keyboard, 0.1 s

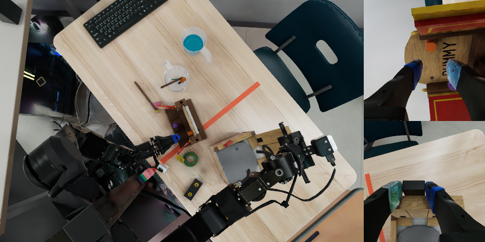R 337 768 -15, 59 76 26, 40 0 -92, 26. L -14 977 6, 92 5 39, -9 99 8, 30. Camera 1074, 0 100 6, 100 0 0

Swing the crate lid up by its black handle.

R> x4 L> x1
